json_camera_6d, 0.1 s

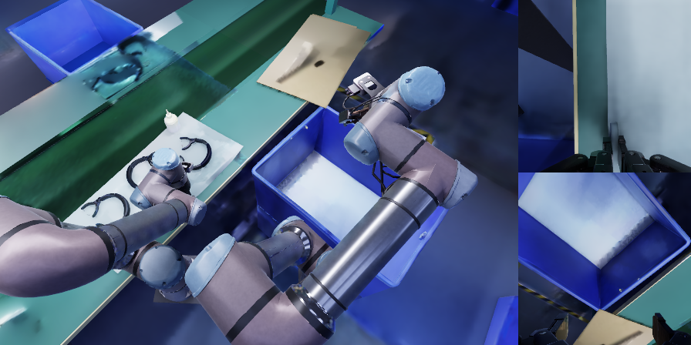R 292 -145 805, 0 2 100, -100 -2 0, 88. L -285 110 1119, 1 49 87, -75 -57 33, 9. Camera 1056, -1 -49 -87
{"right": {"position": [0.292, -0.145, 0.805], "rotation": [-0.021, 1.000, -0.015, -1.000, -0.021, 0.004], "gripper": 0.088}, "left": {"position": [-0.285, 0.110, 1.119], "rotation": [-0.661, 0.655, -0.365, -0.750, -0.572, 0.333], "gripper": 0.009}}

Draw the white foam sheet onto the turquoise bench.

{"right": {"position": [0.292, -0.145, 0.805], "rotation": [-0.021, 1.000, -0.015, -1.000, -0.021, 0.004], "gripper": 0.088}, "left": {"position": [-0.281, 0.115, 1.117], "rotation": [-0.670, 0.648, -0.361, -0.742, -0.579, 0.337], "gripper": 0.000}}
